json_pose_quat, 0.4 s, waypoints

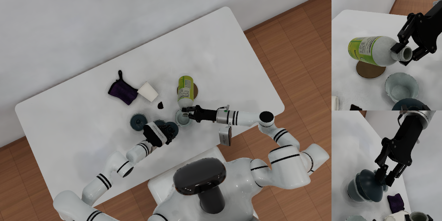R 294 -101 160, 57 76 -33, 53 -3 85, 26. L 261 -9 130, 15 -66 -74, -98 -22 0, 26. Camera 180 49 1402, 13 -6 -99, -46 -89 0
{"right": {"position": [0.294, -0.101, 0.160], "rotation": [0.053, 0.427, 0.694, 0.578], "gripper": 0.026}, "left": {"position": [0.261, -0.009, 0.130], "rotation": [0.225, 0.728, -0.583, 0.281], "gripper": 0.026}}

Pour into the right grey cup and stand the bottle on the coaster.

{"right": {"position": [0.292, -0.102, 0.183], "rotation": [-0.039, 0.516, 0.623, 0.586], "gripper": 0.015}, "left": {"rotation": [0.225, 0.729, -0.583, 0.280], "gripper": 0.015}}
